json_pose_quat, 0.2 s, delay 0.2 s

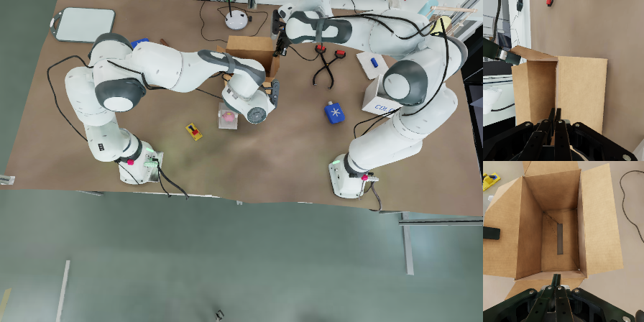R 467 -126 229, -2 32 -95, 100 1 -1, 0. L 340 -41 202, 79 1 -61, -61 -2 -79, 4. Camera -317 -10 1201, 26 1 -97, 6 -100 1
{"right": {"position": [0.467, -0.126, 0.229], "rotation": [0.120, -0.695, -0.701, -0.108], "gripper": 0.000}, "left": {"position": [0.340, -0.041, 0.202], "rotation": [0.315, -0.641, 0.627, -0.311], "gripper": 0.004}}

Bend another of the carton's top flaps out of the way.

{"right": {"position": [0.458, -0.160, 0.218], "rotation": [0.123, -0.692, -0.701, -0.121]}, "left": {"position": [0.340, -0.042, 0.204], "rotation": [0.314, -0.641, 0.627, -0.312], "gripper": 0.000}}
